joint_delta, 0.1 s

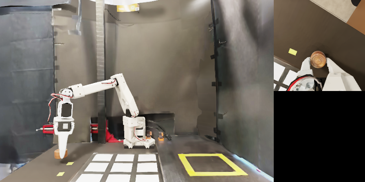R joints 57 24 -10 72 89, 139 -203 34, 3 -7 -100, -87 -49 0, 31. Camera 611 19 197, -100 -4 -1, -4 100 -2

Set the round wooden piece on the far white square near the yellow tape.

R502490517495503489
